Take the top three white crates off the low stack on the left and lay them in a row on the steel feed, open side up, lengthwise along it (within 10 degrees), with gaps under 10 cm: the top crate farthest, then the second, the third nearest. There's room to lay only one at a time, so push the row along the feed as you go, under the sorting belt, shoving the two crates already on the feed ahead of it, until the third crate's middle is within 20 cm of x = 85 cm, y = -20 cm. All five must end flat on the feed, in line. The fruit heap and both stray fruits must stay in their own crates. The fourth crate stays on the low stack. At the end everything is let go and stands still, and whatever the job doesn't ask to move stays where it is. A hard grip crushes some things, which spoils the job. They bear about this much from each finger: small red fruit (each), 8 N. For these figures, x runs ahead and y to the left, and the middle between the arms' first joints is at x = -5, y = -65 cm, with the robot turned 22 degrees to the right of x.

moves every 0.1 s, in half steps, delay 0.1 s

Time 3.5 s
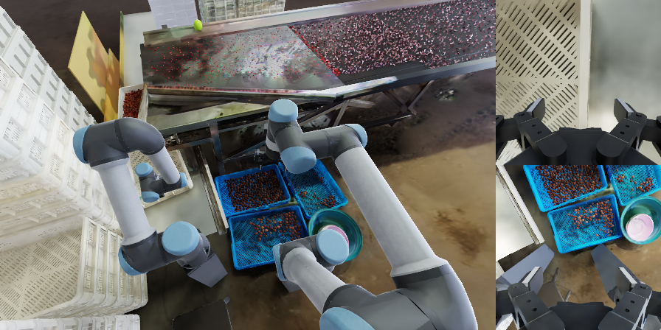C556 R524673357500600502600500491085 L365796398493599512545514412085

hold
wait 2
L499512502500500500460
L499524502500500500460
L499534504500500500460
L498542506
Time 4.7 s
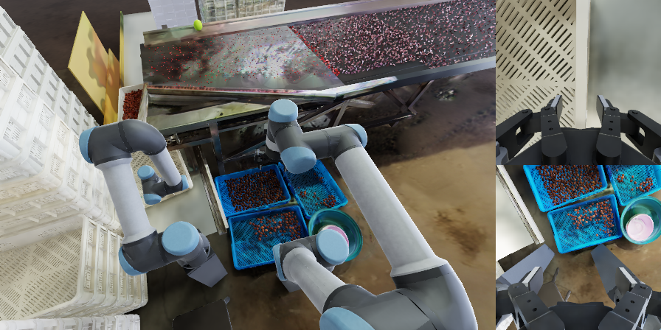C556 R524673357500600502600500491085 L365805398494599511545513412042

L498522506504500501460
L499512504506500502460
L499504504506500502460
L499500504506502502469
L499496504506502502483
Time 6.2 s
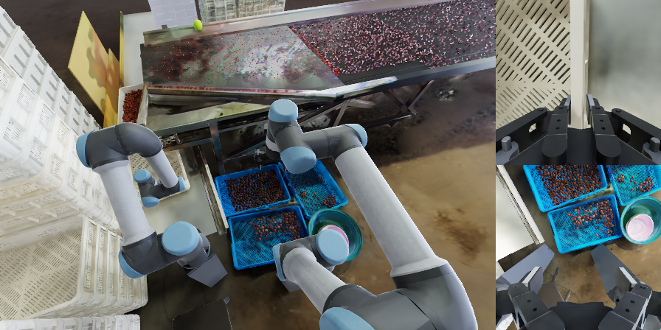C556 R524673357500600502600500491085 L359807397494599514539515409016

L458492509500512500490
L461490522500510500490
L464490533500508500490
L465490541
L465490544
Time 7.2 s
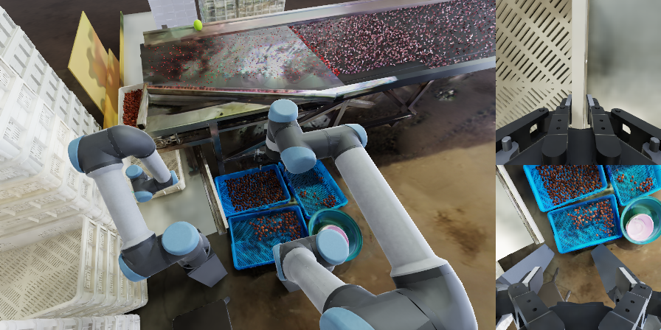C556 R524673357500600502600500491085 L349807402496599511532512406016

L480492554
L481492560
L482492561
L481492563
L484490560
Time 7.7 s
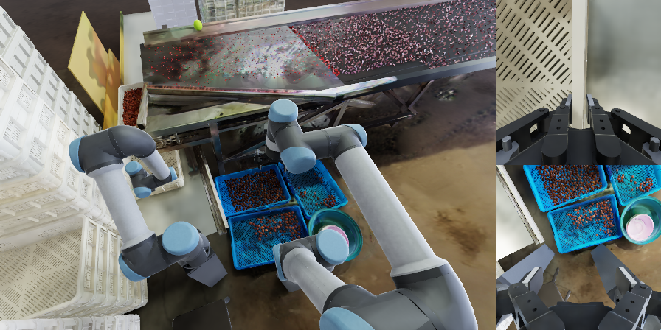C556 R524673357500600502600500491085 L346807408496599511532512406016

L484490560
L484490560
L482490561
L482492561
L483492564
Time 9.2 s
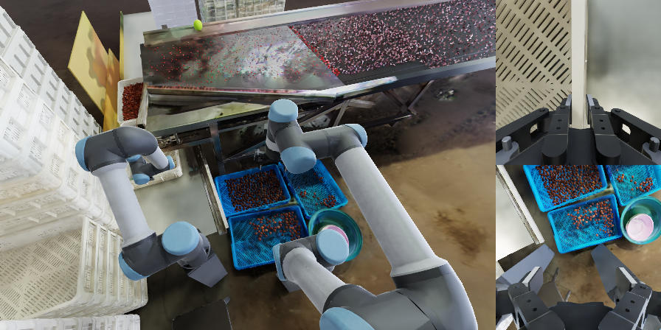C556 R524673357500600502600500491085 L339807428496599511532512406016

L485488561
L485488561
L484488560
L485488561
L484490562
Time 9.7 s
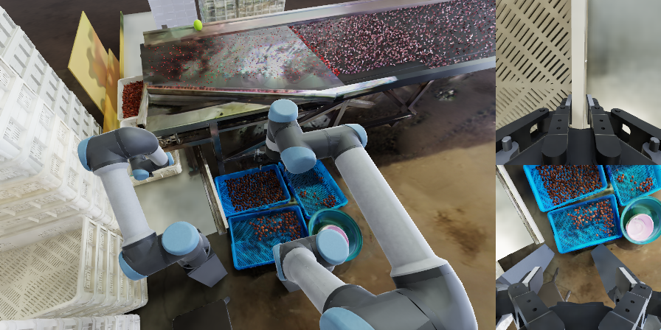C556 R524673357500600502600500491085 L337807435496599511532512406016

L484490562
L484488565
L484488565
L485488561
L493488539504502501540
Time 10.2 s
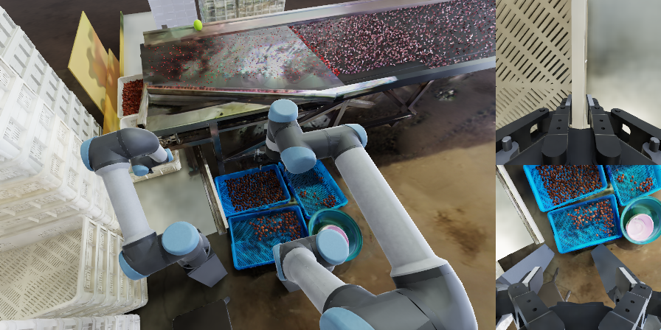C556 R524673357500600502600500491085 L335807441496599511532512406016

L499488520504502501540
L503488505504502501540
L506478500504500501540
L507466495504500501540
L507456495502500501540
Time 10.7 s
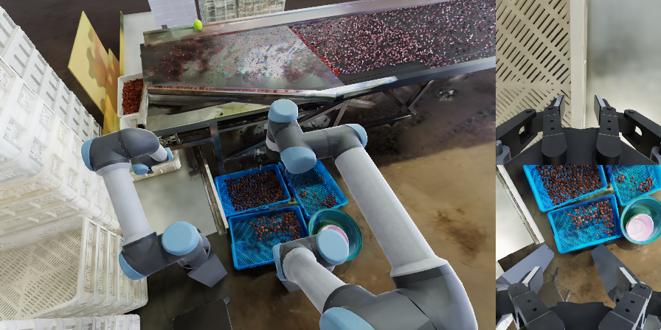C556 R524673357500600502600500491085 L334807443496599512532513406044

L506448492502500501533
L506444492502500501530
L506444492502500501524
L505450494500500500512
L505462497
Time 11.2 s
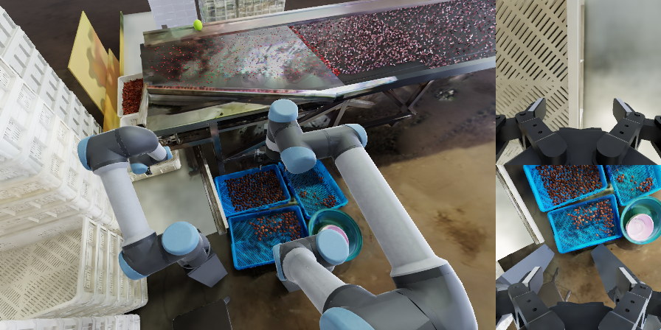C556 R524673357500600502600500491085 L335801441495599513532513406084

L503472500
L502482501
L503486503
L502488504
L502490504
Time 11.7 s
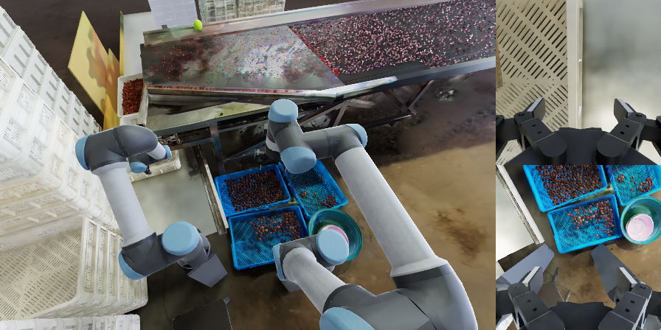C556 R524673357500600502600500491085 L335798441496599512532513406085

L502490504
L502494504
L502496501
hold
hold
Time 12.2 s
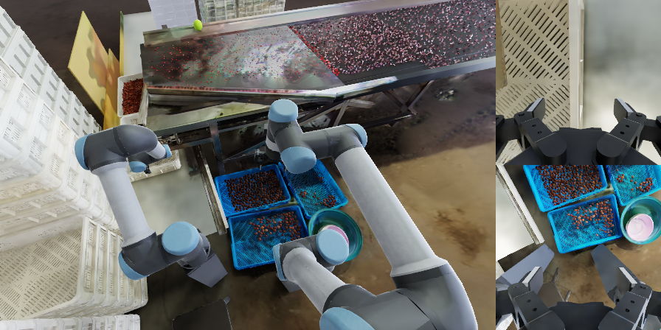C556 R524673357500600502600500491085 L335797441496599512532513406085

hold
L493494489500496500500
L476472461502484501500
L452436415502468504500
L426398353502446507500
L406360289502424510500
L423382316502436507500
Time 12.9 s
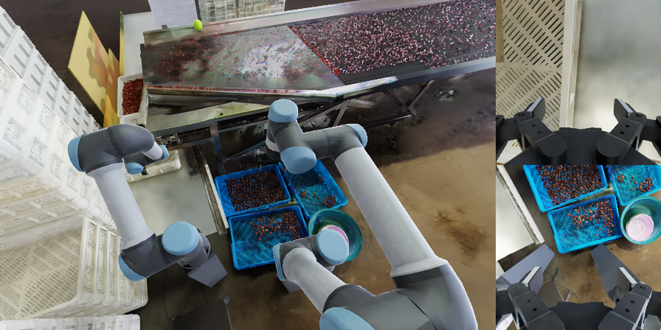C556 R524673357500600502600500491085 L331790432493599512542514410085

L422364268502422510500
L446400323502440507500
L450380266502424510500
L464410317502440507500
L473388254504422511500
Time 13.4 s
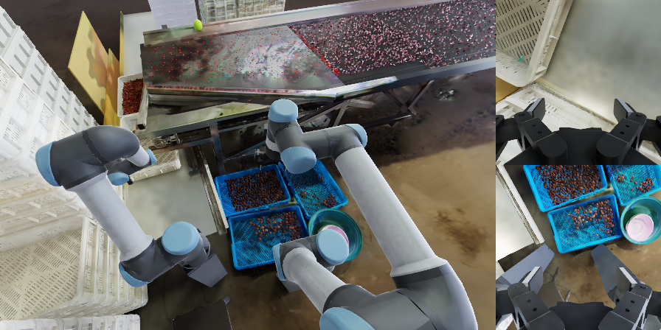C556 R524673357500600502600500491085 L321772402485598509571517431085

L483416307504440508500
L499400245504422511500
L504426301504440508500
L523414244505422512500
L522436304505440510500
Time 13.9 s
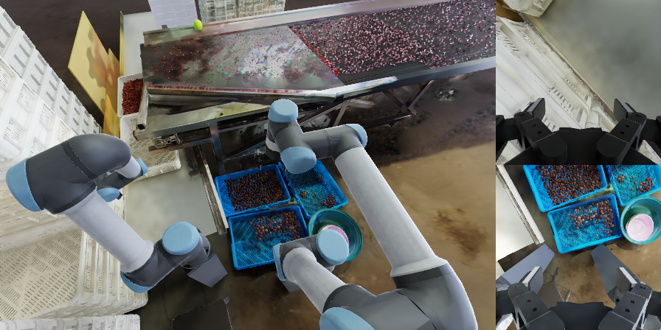C556 R524673357500600502600500491085 L319757369478597504589522461085

L545430255505424512500
L569434228505416515500
L561448276505430512500
L579454268507426514500
L587464283507430514500
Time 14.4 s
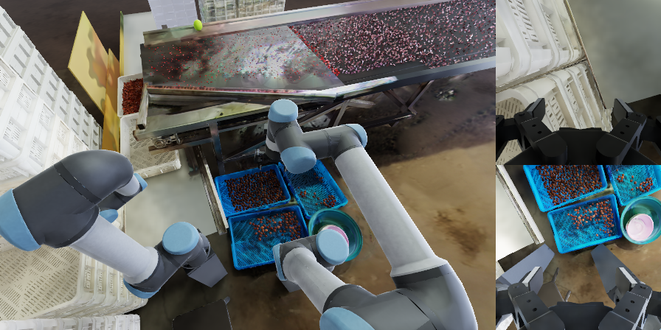C556 R524673357500600502600500491085 L326747334472596497596528497085

L587472301505434512500
L575482341504446511500
L554490391502464507500
L532494435500478506500
L517498465500488503500
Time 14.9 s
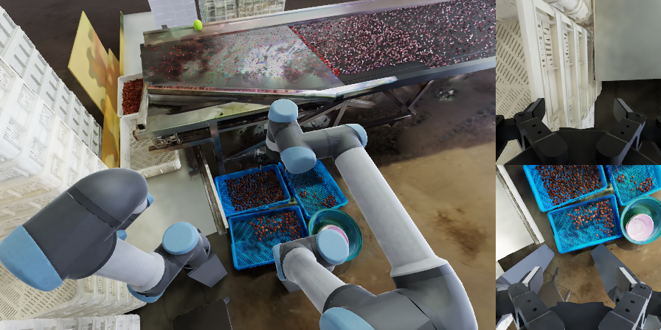C556 R524673357500600502600500491085 L337743308468594490591533526085

L507500482500494503500
L503500490
L500500494
hold
hold
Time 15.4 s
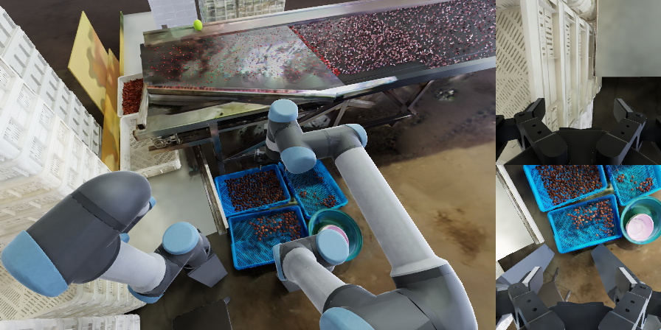C556 R524673357500600502600500491085 L339742304467594489589534530085

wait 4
L488502498501500496500
L478502495501500493500
L468504491502500491500
L459504489503500490500
L455504488503500490500
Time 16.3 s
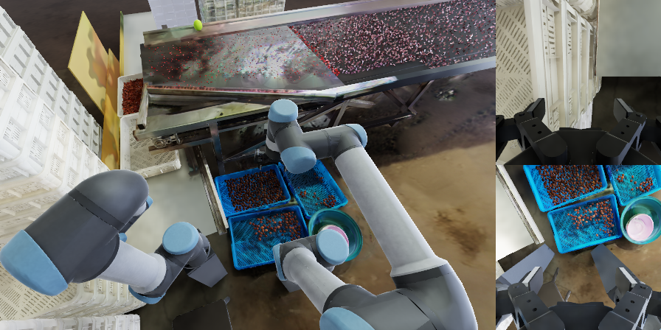C556 R524673357500600502600500491085 L337743303469595489590533530085

L455504488503500490500
L454504487503500490500
L464504490502500491500
L465506491502500491500
L464510490502498491500
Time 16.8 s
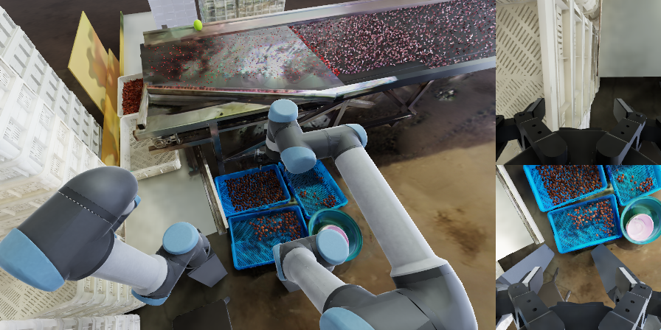C556 R524673357500600502600500491085 L330743302474596491591528531085

L462512489503498490500
L459514489503498490500
L458516488503500490500
L458516488503500490500
L464514490505500491500
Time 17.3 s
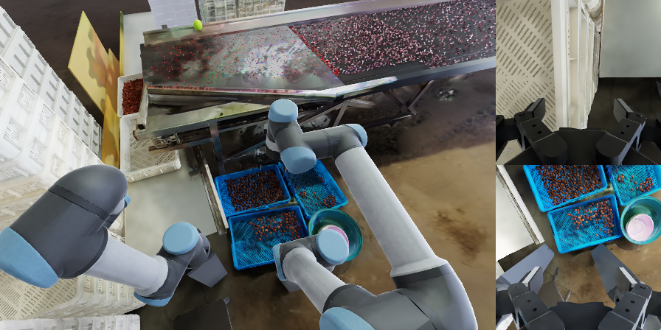C556 R524673357500600502600500491085 L324745300479597492592522532085

L471522491504500493466
L477528493504500493466
L480536493504500493466
L481540494504500493490
L481544494504500493478
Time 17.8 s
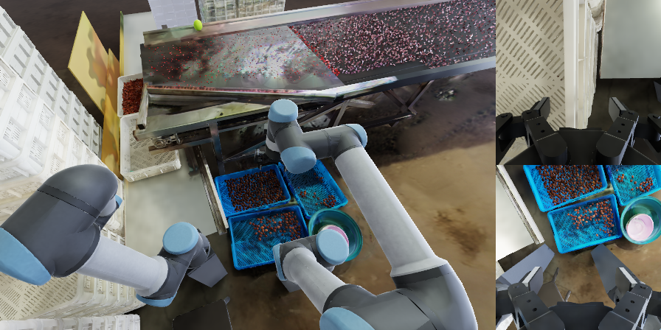C556 R524673357500600502600500491085 L320749298483598494593518533066

L481544494504500493492
L481546494502500494500
L486534498501500496460
L490524499500502500460
L494512500499502502460
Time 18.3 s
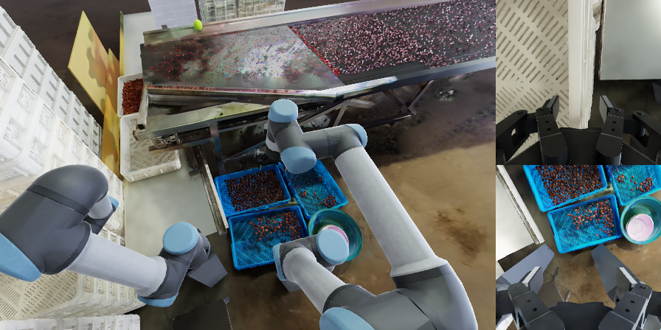C556 R524673357500600502600500491085 L318756297486599495593515533051

L496506502
L497500500499500504460
L499498502499500504475
L499484502495500512483
L499472502494500519483
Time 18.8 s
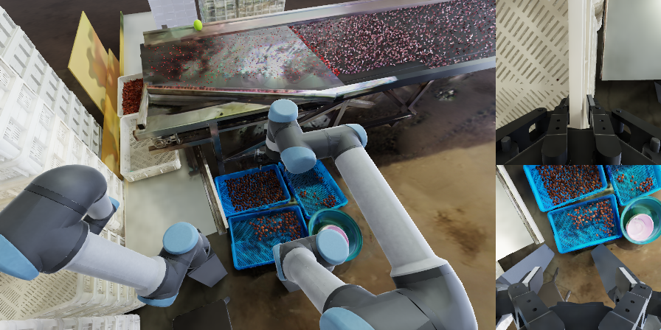C556 R524673357500600502600500491085 L317756297485599494593516533017

L497466500492500522483
L500458500494502519490
L504452501496502515490
L507448501498502509490
L509446502499502507490
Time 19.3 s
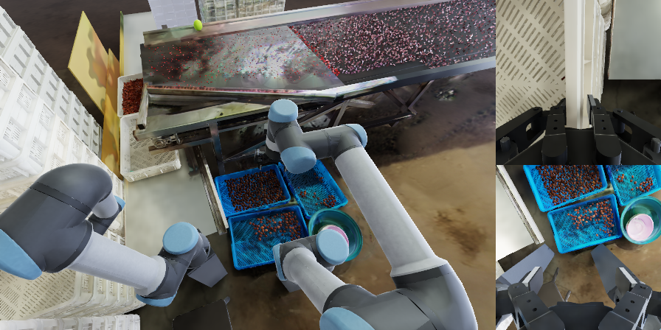C556 R524673357500600502600500491085 L318752297477597491592524532019

L510446501
L510446501
L512446502
L510450501
L507460501
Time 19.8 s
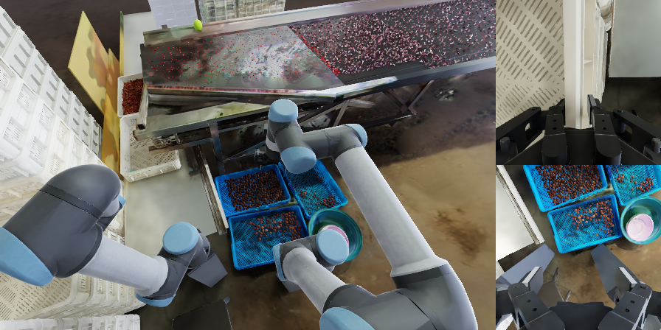C556 R524673357500600502600500491085 L319745297475597491591526531020

L504472501
L502482501
L500488503
L499492502
L499492502
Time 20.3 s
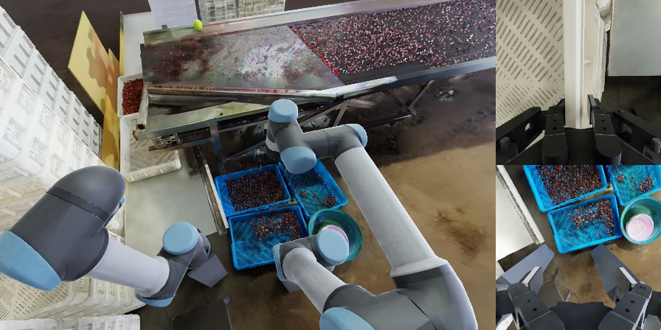C556 R524673357500600502600500491085 L320742297475596491591526531020

L499494502
L499496502
hold
hold
hold
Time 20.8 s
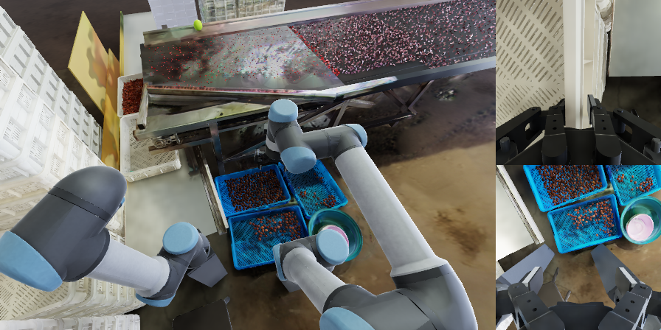C556 R524673357500600502600500491085 L320741297474596491591527531020

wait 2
L507490501500502497490
L513480503501502496490
L519470506501502493490
L523464507502500491490
L525460508502500491490
L525458508502500491490
L526456509504500493490
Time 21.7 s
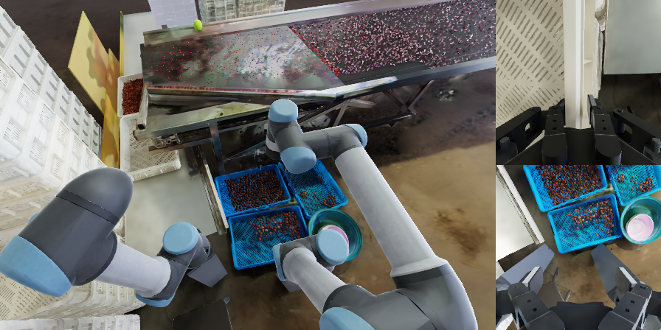C556 R524673357500600502600500491085 L323737297478597492592524531020

L523458509504500493490
L523458509504500493490
L523458509504500493490
L523458509504500493490
L525456511502500491490
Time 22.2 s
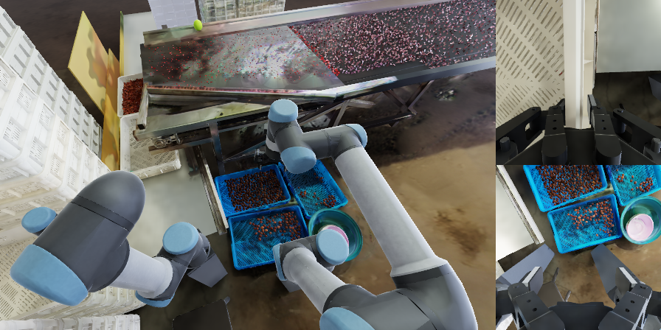C556 R524673357500600502600500491085 L328730299482598493593519531020

L525456511502500491490
L525456511502500491490
L525456511504500493490
L523458509504500493490
L523458509504500493490
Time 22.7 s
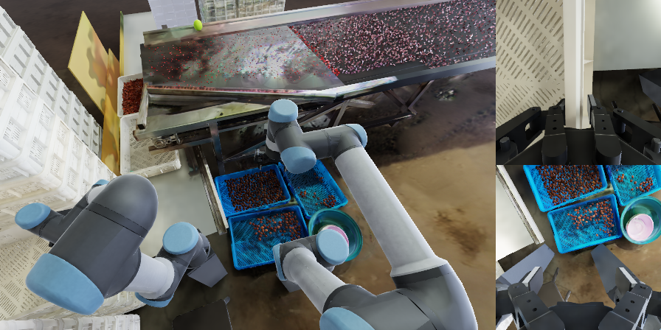C556 R524673357500600502600500491085 L331725300486599494594515531020

L523458509504500493490
L525456511505500491490
L525456511505500491490
L527456512505500491490
L527456512502500491490
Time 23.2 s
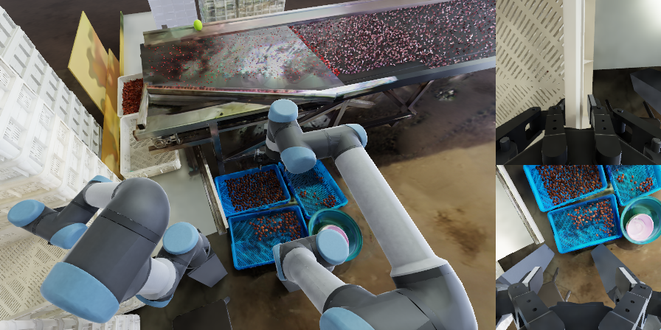C556 R524673357500600502600500491085 L336718301491600496594510532020

L527454512502500491490
L524458512502500491490
L522458511504500493490
L523458509504500493490
L525456511504500493490
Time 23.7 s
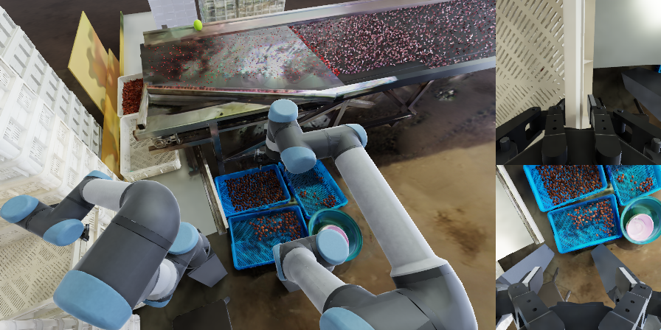C556 R524673357500600502600500491085 L339713302495600497595506532020

L525456511504500493490
L527456512504500493490
L527456512502500491490
L527456512503500490490
L525458511502500491490
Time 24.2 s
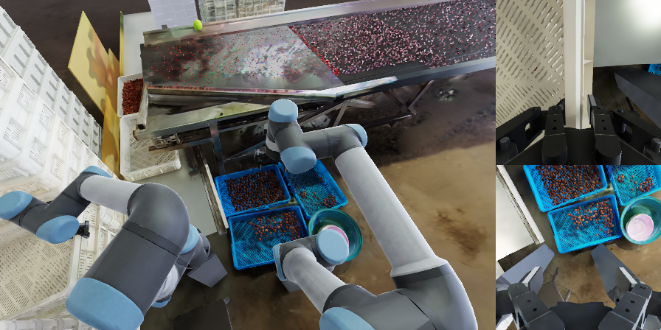C556 R524673357500600502600500491085 L343707304499600499595502532020

L525458511504500493490
L525456511504500493490
L527456512504500493490
L527456512505500491490
L528456511505500491490
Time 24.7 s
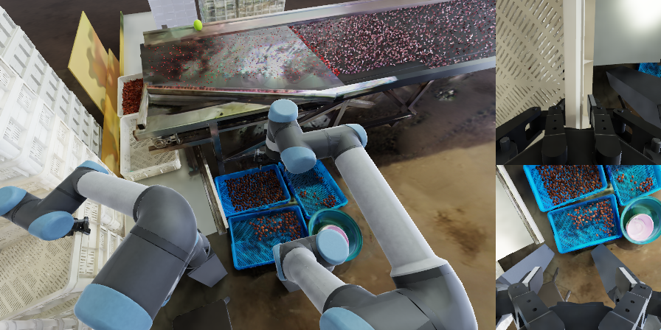C556 R524673357500600502600500491085 L347701305503600500595497532020

L528456511503500490490
L528456511502500491490
L525458511502500491490
L527458512504500493490
L527458512504500493490
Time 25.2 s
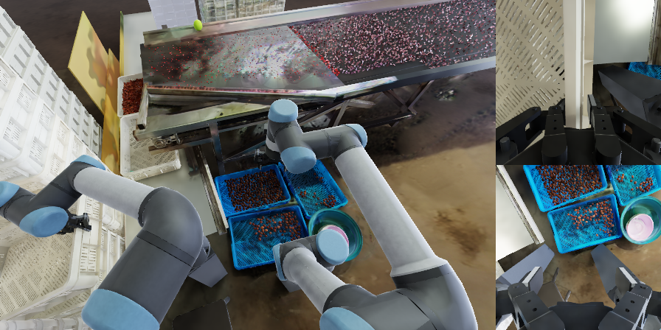C556 R524673357500600502600500491085 L351695306508600502594492532020

L528458511504500493490
L528456511505500491490
L528456511503500490490
L529456512503500490490
L529456512503500490490
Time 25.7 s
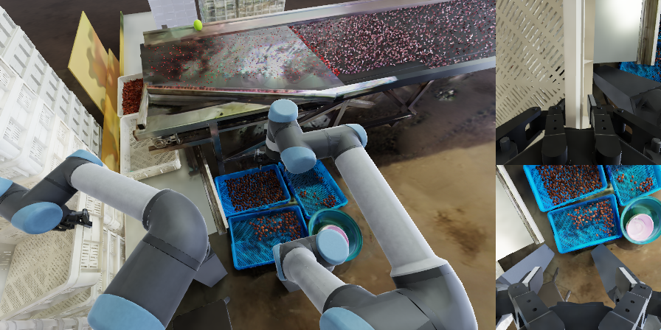C556 R524673357500600502600500491085 L355689308512599503594488532020

L528458511502500491490
L528458511504500493490
L528458511504500493490
L529458512504500493490
L529458512503500490490
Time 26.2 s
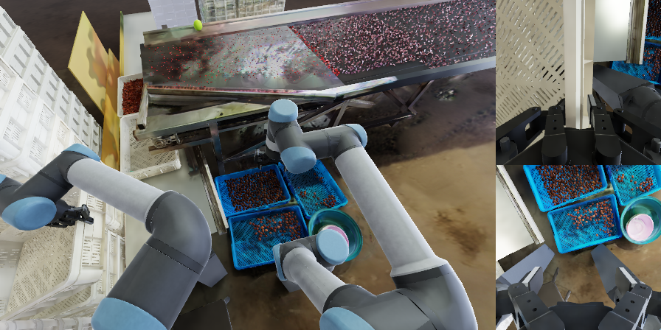C556 R524673357500600502600500491085 L360683309517599505593483531020

L529458512503500490490
L529458512503500490490
L529456512503500490490
L528458511504500493490
L529458512504500493490
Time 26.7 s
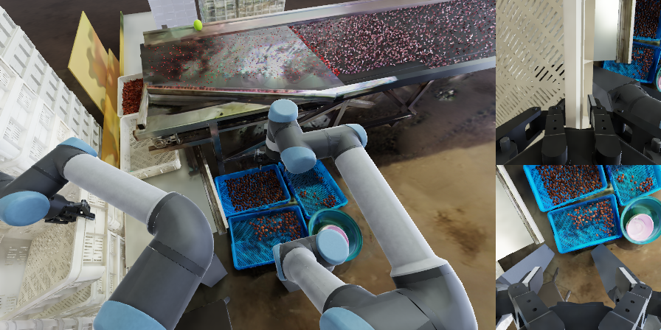C556 R524673357500600502600500491085 L364678311521598506593478531020

L531460510505500491490
L531460510503500490490
L531458510503500490490
L531458510503500490490
L532458512503500490490
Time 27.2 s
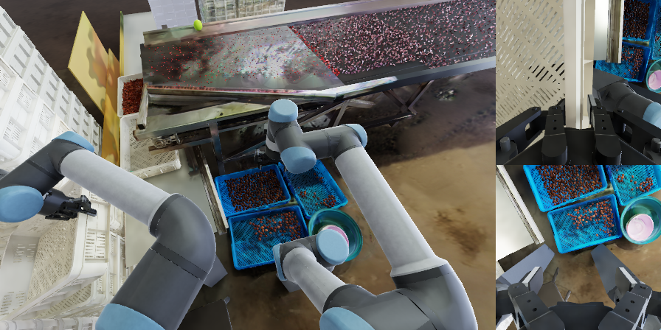C556 R524673357500600502600500491085 L368672312525596508591474531020

L532458512503500490490
L531460510503500490490
L531460510503500490490
L531460510503500490490
L532460509503500490490
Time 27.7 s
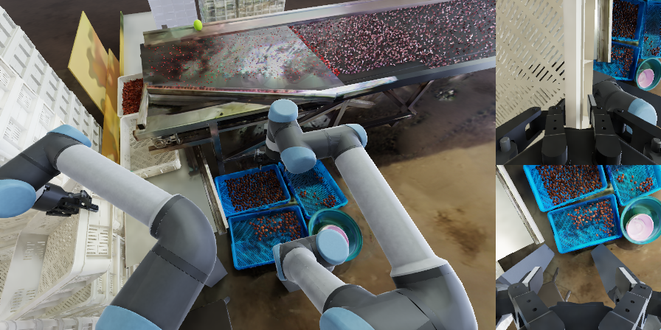C556 R524673357500600502600500491085 L373666314530595509590469530020

L533458510503502490490
L533458510503502490490
L533458510503502490490
L533458510503500490490
L532462509505500491490
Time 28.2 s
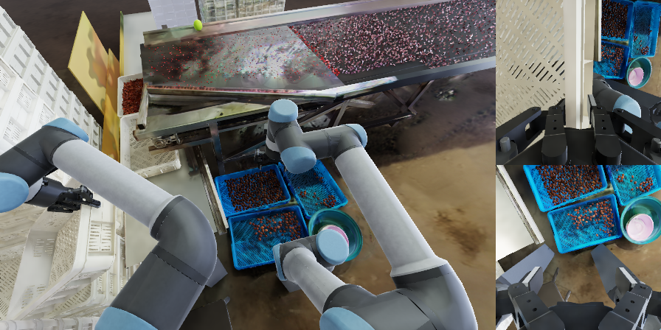C556 R524673357500600502600500491085 L377661315535593510589464529020

L532462509505500491490
L533462507503502490490
L535462509503502490490
L536460507503502490490
L536460507505502488490
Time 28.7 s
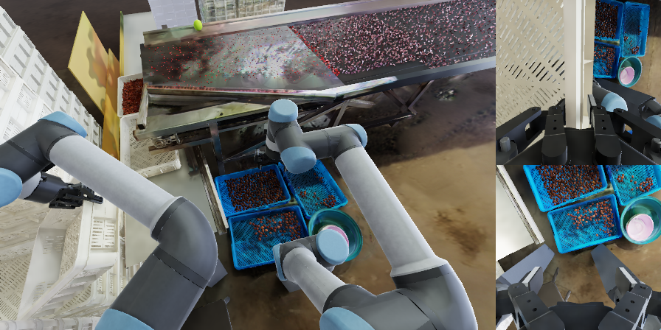C556 R524673357500600502600500491085 L382655316539591512587459528020

L536460507505502488490
L536460507505502488490
L536462507503502490490
L536462507503502490490
L537464505505502488490
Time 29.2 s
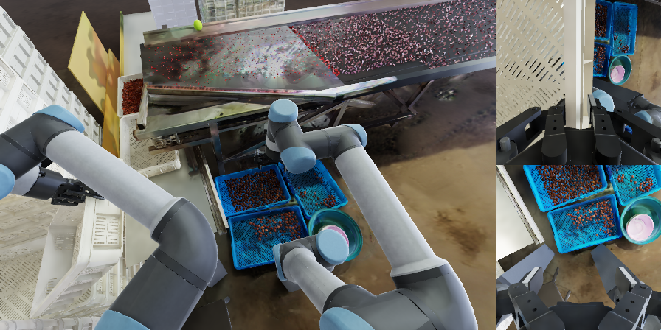C556 R524673357500600502600500491085 L387650317544589513585454527020

L537464505505502488490
L540464505503504487490
L540464505503504487490
L540464505503504487490
L540464505504504485490
